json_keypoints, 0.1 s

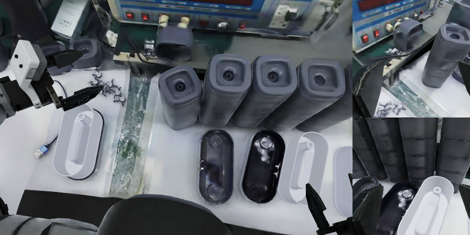R 166 -273 178, 88 39 -28, 39 -92 -6, 80. L 281 204 247, 63 -72 -30, -72 -68 13, 80. Camera 105 10 708, 25 4 -97, 18 -98 0
{"right": {"points": [60.3, -319.7, 211.0, 146.7, -227.4, 181.0, 185.2, -319.3, 174.9]}, "left": {"points": [205.9, 290.9, 282.5, 244.9, 170.4, 253.0, 317.0, 238.2, 240.4]}}

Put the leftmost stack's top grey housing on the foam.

{"left": {"points": [225.4, 247.0, 286.8, 253.4, 123.6, 257.1, 331.1, 184.8, 243.9]}}
